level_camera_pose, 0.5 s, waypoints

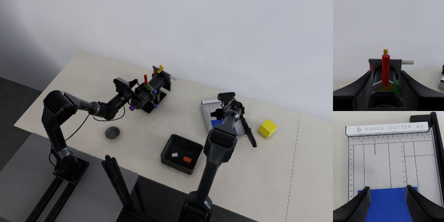R 290 1064 725, -6 89 46, 99 1 11, 51. L -134 933 819, 58 9 81, 81 1 -58, 37. Camera 1154, 0 82 58, 100 0 0
R572766431494589546599501511051 L467733455558509581581501442037

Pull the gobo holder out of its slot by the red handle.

R572766431494589546599501511050 L473734464558508581581500442036
